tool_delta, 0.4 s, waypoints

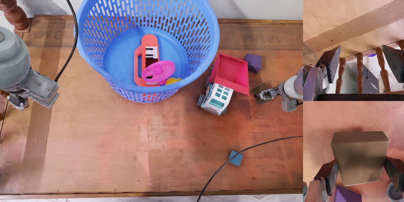R 500 829 356, -11 96 27, -93 0 -37, 61. L -307 606 241, -24 96 16, -40 6 -92, 59. Camera 865, 5 93 36, 100 -5 0

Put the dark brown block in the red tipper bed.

R446510378485499468458 L500500500500500500501
